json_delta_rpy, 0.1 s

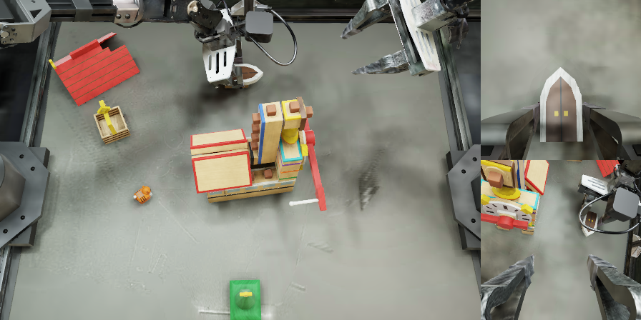R 163 -160 239, 1 63 -78, 94 27 23, 53. L 257 17 36, 0 -43 -90, -100 -3 1, 43. Camera -267 12 839, 38 0 -92, 1 -100 0

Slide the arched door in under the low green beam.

{"right": {"position": {"x": 1.9, "y": 0.8, "z": 0.4}, "rotation": {"roll": 0.3, "pitch": 0.5, "yaw": -0.8}, "grip": 1.00}, "left": {"position": {"x": 0.9, "y": 0.5, "z": -1.3}, "rotation": {"roll": -0.2, "pitch": 0.1, "yaw": 0.2}, "grip": 0.00}}
